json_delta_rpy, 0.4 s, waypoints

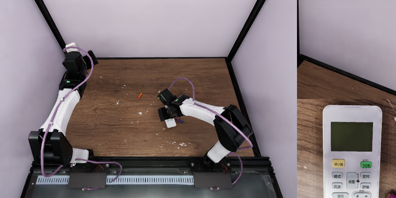R 265 -108 59, 30 7 -95, 26 -97 1, 81. L 446 329 334, 94 22 -26, 28 -94 21, 96. Camera -177 -1 946, 52 1 -85, 0 -100 -1

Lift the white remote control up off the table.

{"right": {"position": {"x": 2.4, "y": -3.5, "z": -29.9}, "rotation": {"roll": 0.4, "pitch": -0.8, "yaw": -0.3}, "grip": 0.83}, "left": {"position": {"x": 0.0, "y": 0.0, "z": 0.1}}}
